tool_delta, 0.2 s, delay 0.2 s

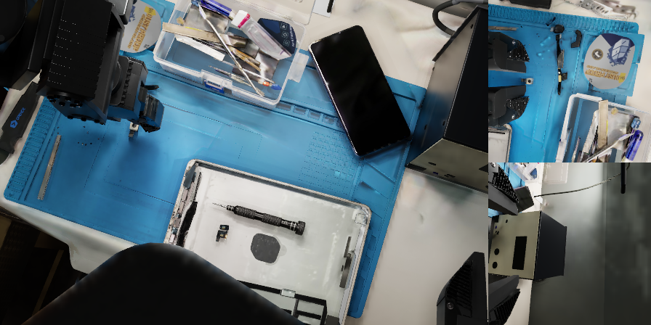R 265 627 32, 16 27 95, 99 -2 -16, 82. L -145 797 206, 0 100 0, 99 0 -17, 19. Camera 838, 0 98 18, 100 0 0

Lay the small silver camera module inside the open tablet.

L499500504500500500501
